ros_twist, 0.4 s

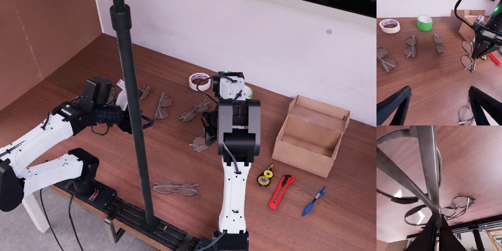R 293 -31 120, -20 22 -95, -61 -79 -6, 5. L 220 161 201, 73 -47 -50, -42 -88 21, 73. Camera -430 -374 1021, 60 35 -72, 50 -87 0

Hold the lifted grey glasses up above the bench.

right_twist: {linear: {x: -0.018, y: 0.025, z: 0.056}, angular: {x: 0.28, y: -0.51, z: 0.38}}
right_gripper: {position: 0.000}
left_twist: {linear: {x: 0.010, y: -0.063, z: 0.029}, angular: {x: -0.05, y: 0.47, z: -0.33}}
left_gripper: {position: 0.030}
